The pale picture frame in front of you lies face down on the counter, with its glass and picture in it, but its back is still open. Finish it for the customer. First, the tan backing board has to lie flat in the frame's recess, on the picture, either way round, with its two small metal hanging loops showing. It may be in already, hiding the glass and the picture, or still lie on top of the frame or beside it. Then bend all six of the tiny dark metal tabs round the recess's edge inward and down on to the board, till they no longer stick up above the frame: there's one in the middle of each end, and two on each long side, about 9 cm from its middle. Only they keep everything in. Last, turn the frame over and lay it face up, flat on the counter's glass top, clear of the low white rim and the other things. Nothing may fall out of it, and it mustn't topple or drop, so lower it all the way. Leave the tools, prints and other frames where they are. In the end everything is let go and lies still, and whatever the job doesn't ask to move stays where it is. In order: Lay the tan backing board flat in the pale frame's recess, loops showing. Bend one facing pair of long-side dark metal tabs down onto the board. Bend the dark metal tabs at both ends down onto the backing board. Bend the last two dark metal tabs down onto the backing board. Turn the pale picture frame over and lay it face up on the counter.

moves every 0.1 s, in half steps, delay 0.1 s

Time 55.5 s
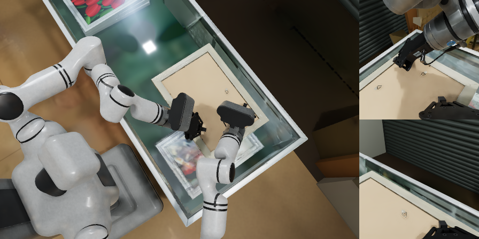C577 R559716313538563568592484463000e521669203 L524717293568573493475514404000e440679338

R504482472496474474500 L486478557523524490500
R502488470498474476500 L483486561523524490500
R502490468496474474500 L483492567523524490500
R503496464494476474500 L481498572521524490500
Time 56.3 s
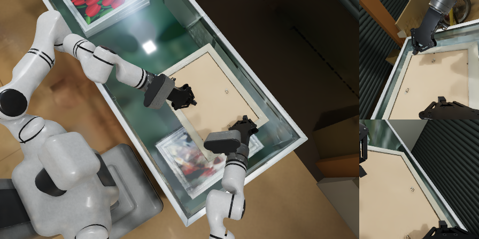C577 R558713301530555578584447505000e519664184 L517713315574566487444549433000e414675356

R503498466496476476500 L477500574523522490500e427498515
R503500464496476478500 L477502570519522493500
R503498464496476478500 L477500574519522493500
R499504464497478480500 L479498574521522490500
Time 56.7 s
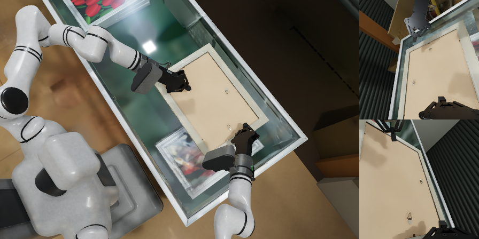C577 R558712295524552582568431524000e516664178 L513713328576563483437564456000e401673359

R495508466497476480500 L479500572521522490500
R498506468497474480500 L477500572519522493500
R498504468497476480500 L477500572519522493500
R496504468496476478500 L477500570521522492500
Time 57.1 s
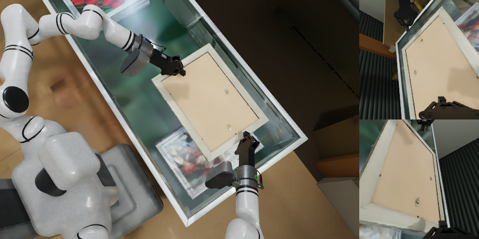C577 R557712288517551585548421538000e513671174 L509713342576561479436574481000e393672359

R495504466494474478500 L477502566519522493500
R498504470494474478500 L479502564519524493500
R498502474496474476500 L481502564519524493500
R496504478496474476500 L485502547519524493500
